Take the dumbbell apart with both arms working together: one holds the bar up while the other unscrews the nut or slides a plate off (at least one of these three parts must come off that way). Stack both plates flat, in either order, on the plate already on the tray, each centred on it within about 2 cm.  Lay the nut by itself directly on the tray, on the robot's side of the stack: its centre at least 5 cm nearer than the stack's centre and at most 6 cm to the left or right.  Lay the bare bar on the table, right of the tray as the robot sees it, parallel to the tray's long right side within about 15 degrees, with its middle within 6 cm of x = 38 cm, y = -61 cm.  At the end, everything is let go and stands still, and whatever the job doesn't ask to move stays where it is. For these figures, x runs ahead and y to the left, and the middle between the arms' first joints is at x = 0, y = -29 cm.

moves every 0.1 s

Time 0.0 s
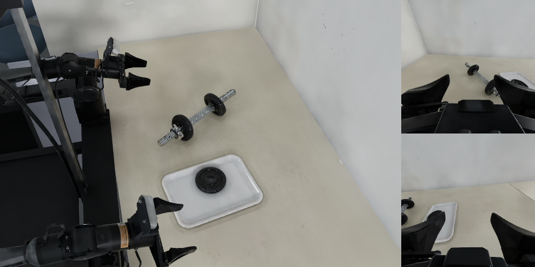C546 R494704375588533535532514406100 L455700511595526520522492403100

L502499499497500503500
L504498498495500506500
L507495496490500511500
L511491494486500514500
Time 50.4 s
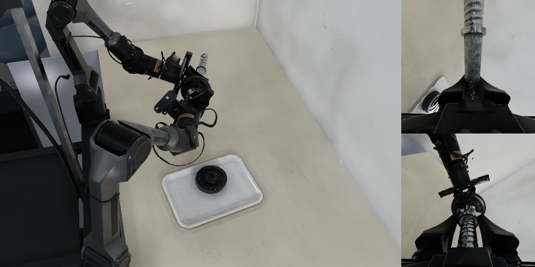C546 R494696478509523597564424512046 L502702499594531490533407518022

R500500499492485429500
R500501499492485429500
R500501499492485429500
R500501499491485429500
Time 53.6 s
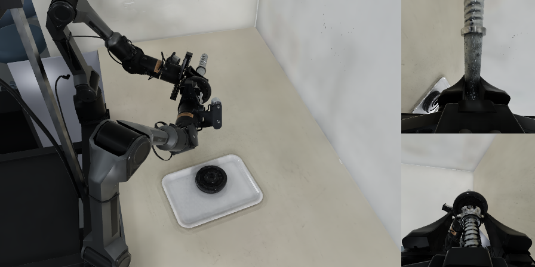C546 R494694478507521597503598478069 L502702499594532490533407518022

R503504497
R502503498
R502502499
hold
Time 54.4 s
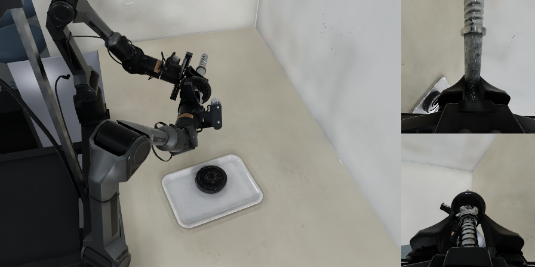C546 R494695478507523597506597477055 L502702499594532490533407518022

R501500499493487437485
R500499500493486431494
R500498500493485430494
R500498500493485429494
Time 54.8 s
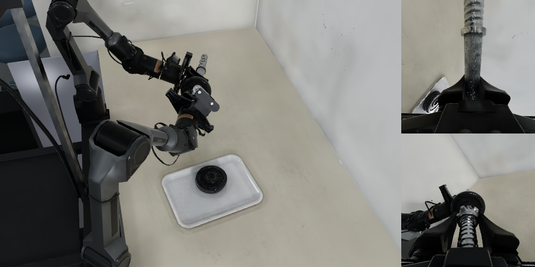C546 R494696478508524597572566478046 L502702499594532490533407518022

R500498500493485429504
R499498500493484429500
R499497500493484429500
R499497500493484429500
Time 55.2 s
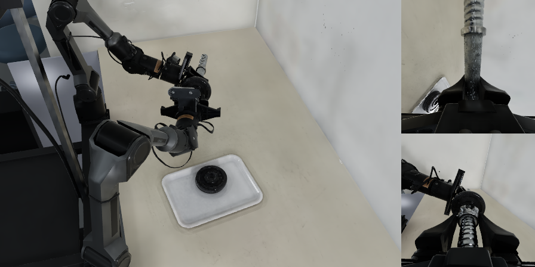C546 R494696477509524597599484495046 L502702499594532490533407518022

R499497500493484429500
R498498500493484429500
R498498500492483429500
R498498500492483429500
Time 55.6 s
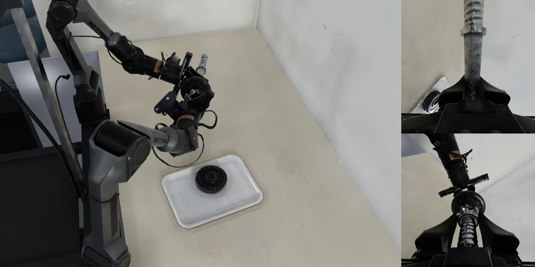C546 R494696477510524597558420514046 L502702499594532490533407518022

R498498500492483429500
R497499501492483428500
R497499501492483428500
R497500501492484428500
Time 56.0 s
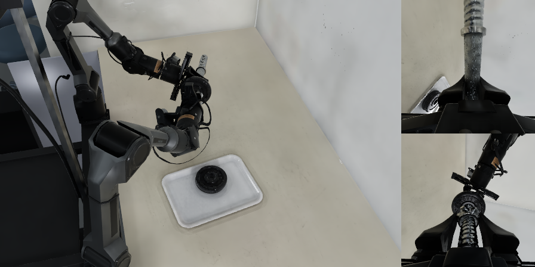C546 R494695477509523597481405524046 L502702499594532490533408519022

R497500501492484429500
R497501501491484429500
R498501501497494474538
R498502501502503520538
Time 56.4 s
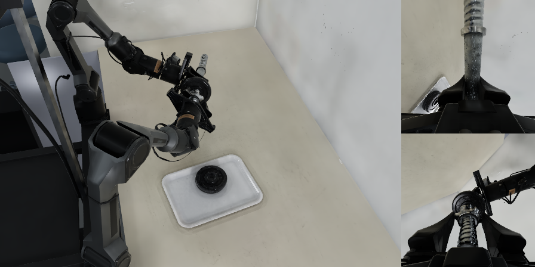C546 R494695477509522597431431522069 L502702499594532490533407517022

R498501501506510554525
R498501501508513567505
R498501501508513570500
R498501501508513571500
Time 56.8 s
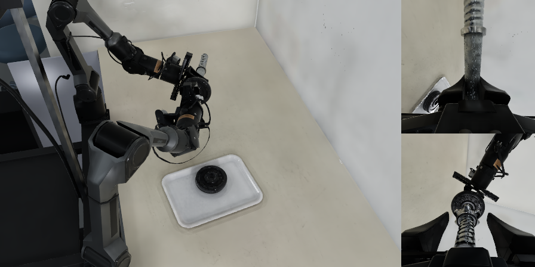C546 R494695477510523597486404524083 L502702499594532490533407517022

R497502501509513571500
R497501501509513570500
R497501501509513570500
R497501502509513571500
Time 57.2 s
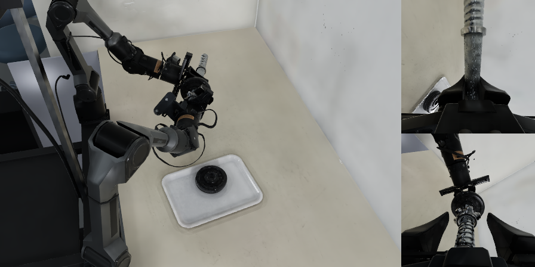C546 R494695476509524597569429511083 L502702499594532490533407517022

R497500502510514572500
R497500502510514572500
R497500502510514572500
R497500502510514571500
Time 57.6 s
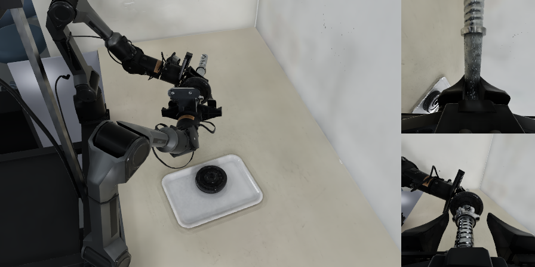C546 R495695476510524597600500490083 L502702499594532490533407517022

R497500502510513571500
R496500502510513571500
R496500502510513571493
R496500502509513571493
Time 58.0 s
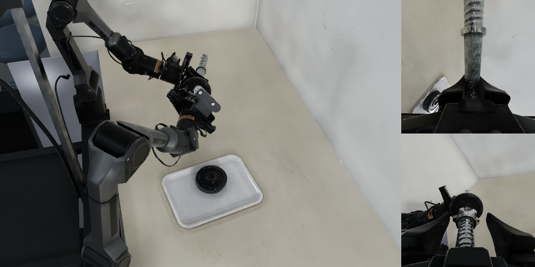C546 R495695476509524597566572476079 L502702499594532490533407517022

R496500502509513570480
R496500502509514570483
R496499502504504524472
R497500502498494478479
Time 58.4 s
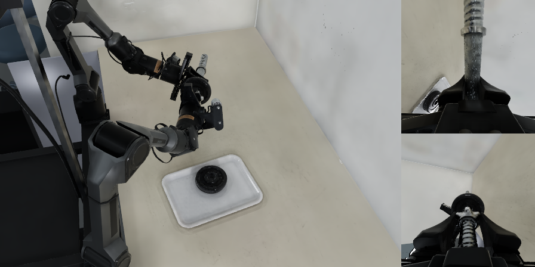C546 R495695476509523597515596476048 L502702499594532490533407517022

R497500501494487445491
R497499501493485433495
R497500501492484429495
R497500501492484428495
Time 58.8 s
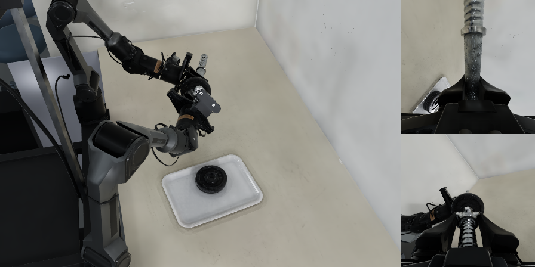C546 R495695477509523597577561479046 L502703499594532490534407517022

R497500500492484428505
R497501500492484429500
R497501500492484429500
R498501500491484429500
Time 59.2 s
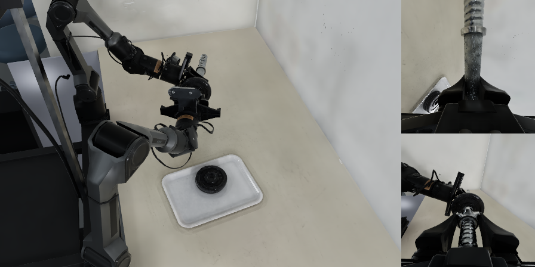C546 R494695477509523597599486494046 L502703499594532490534407518022

R498501500491484428500
R499501500491484428500
R499501500492484428500
R500501499492484428500
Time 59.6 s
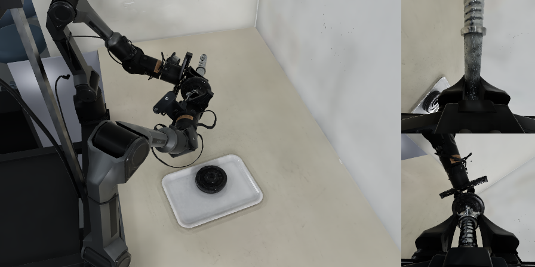C546 R493695476509523597558420514046 L502702499594532490533408518022

R500501500492484429500
R500501500492485429500
R500501500492485429500
R501500500492485428500
